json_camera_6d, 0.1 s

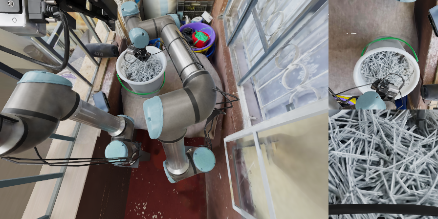R -139 -312 819, 3 38 93, -91 -38 18, 15. L -163 -196 292, 4 -10 99, -100 -5 3, 88. Camera 907, -3 -38 -93
{"right": {"position": [-0.139, -0.312, 0.819], "rotation": [-0.417, 0.846, -0.332, -0.909, -0.378, 0.179], "gripper": 0.015}, "left": {"position": [-0.163, -0.196, 0.292], "rotation": [-0.051, 0.993, 0.104, -0.998, -0.054, 0.032], "gripper": 0.088}}

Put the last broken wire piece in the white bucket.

{"right": {"position": [-0.135, -0.310, 0.814], "rotation": [-0.405, 0.852, -0.333, -0.914, -0.367, 0.173], "gripper": 0.014}, "left": {"position": [-0.163, -0.196, 0.292], "rotation": [-0.051, 0.993, 0.104, -0.998, -0.054, 0.032], "gripper": 0.088}}
